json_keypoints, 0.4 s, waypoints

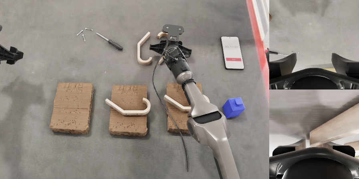R 680 -155 15, 74 -3 -67, 4 100 1, 35. L 526 418 162, 55 -18 -81, 30 95 -1, 85. Camera 15 -15 868, 47 0 -88, 1 -100 0
{"right": {"points": [591.9, -152.1, 96.0, 679.3, -182.6, 14.9, 681.6, -127.9, 15.2]}, "left": {"points": [460.0, 440.4, 259.6, 542.0, 468.7, 161.3, 510.2, 368.2, 162.4]}}

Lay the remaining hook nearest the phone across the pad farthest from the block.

{"right": {"points": [594.3, -150.5, 118.6, 689.8, -160.0, 45.8, 690.0, -140.0, 46.2]}, "left": {"points": [459.9, 441.0, 259.5, 542.3, 469.3, 161.5, 510.4, 368.5, 162.6]}}
